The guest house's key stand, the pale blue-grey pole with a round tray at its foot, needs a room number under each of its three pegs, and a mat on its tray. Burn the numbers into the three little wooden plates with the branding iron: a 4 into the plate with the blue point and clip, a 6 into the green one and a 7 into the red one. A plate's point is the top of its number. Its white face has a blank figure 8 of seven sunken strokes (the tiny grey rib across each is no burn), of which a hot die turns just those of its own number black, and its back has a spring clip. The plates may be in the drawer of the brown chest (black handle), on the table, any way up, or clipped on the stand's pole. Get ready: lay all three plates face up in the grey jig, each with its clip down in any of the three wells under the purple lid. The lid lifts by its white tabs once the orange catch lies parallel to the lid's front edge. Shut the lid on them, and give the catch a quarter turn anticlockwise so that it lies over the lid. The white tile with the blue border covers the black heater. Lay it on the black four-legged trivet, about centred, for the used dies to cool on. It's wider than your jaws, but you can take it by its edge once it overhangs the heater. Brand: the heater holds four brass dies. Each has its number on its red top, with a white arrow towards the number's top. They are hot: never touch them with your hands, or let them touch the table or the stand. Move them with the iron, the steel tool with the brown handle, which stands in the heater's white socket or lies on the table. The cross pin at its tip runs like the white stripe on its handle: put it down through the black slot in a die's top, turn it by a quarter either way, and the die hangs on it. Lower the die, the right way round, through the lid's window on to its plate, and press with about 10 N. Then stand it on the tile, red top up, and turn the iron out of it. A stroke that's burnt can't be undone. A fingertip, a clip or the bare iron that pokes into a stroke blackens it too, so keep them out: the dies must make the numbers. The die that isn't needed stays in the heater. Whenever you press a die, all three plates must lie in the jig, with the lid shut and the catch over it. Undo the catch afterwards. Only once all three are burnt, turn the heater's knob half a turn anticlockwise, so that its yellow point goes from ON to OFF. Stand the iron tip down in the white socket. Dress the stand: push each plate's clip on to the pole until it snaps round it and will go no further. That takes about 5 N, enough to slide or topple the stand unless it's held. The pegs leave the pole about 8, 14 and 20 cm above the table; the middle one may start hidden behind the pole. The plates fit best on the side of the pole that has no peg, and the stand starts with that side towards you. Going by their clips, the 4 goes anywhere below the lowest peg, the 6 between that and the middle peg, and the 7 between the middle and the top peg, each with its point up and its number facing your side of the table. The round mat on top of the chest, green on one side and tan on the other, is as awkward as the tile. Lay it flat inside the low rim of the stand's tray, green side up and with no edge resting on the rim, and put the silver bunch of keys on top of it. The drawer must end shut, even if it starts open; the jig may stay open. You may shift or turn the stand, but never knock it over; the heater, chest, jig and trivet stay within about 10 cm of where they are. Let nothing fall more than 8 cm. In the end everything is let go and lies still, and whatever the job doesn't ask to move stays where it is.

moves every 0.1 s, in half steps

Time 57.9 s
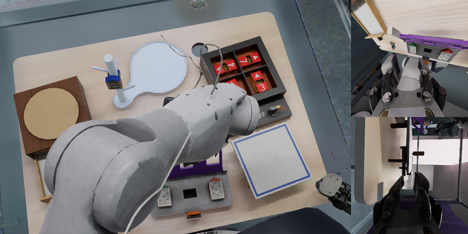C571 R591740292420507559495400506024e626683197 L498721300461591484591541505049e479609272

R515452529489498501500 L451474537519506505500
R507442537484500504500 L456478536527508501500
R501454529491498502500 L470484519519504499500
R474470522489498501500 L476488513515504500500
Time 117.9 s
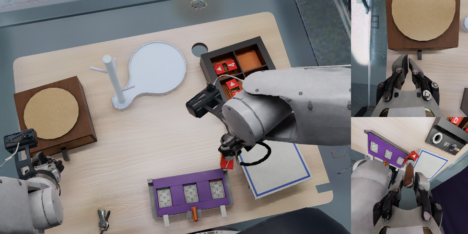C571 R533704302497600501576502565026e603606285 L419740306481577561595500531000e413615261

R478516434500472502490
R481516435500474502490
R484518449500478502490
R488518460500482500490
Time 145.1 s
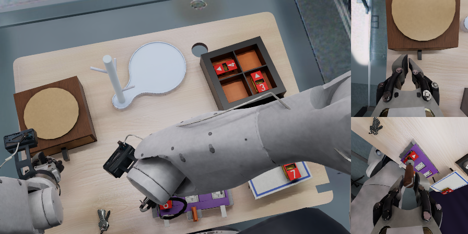C571 R494716282497600499559502581026e557602285 L419740306481577561595500531000e413615261

R500512500
R500512500
R500512500
R500512500e498516514
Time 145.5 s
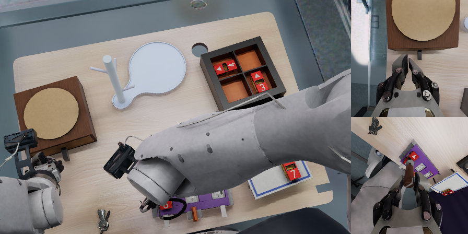C571 R494718282497600500559502581026e556603286 L419740306481577561595500531000e413615261

R502508500e501514513
R500504498
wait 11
R499504498
R499506498
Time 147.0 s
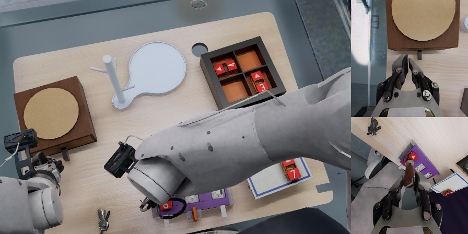C571 R494718282497600500559502580026e557604287 L419740306481577561595500531000e413615261

R500504498
R501504496
R501504496
R501504496
R501504496
R501504496
R501504496
R501504496
R501504496
R501504496
R501504496
R501504496
R501504496
R501504496
R503502497
R503500497
R500496498500500502490
R500494498
R500492498
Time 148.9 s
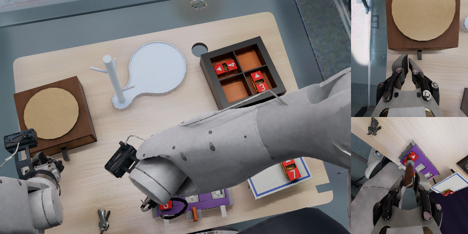C571 R494718282496600500560502580026e557604287 L419740306481577561595500531000e413615261

R499490498
R499490498
R500486498
R500482498
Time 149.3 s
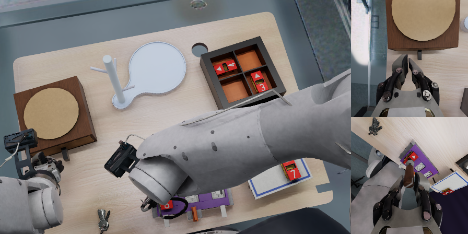C571 R495716282496600500559503580026e558603287 L419740306481577561595500531000e413615261

R498480500
R496482499
R496488499
R498494500e509502504
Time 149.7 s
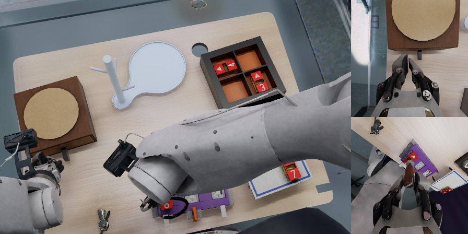C571 R495713282496600500559502580026e559602286 L419740306481577561595500531000e413615261

Re507504506
hold
hold
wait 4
R500486500
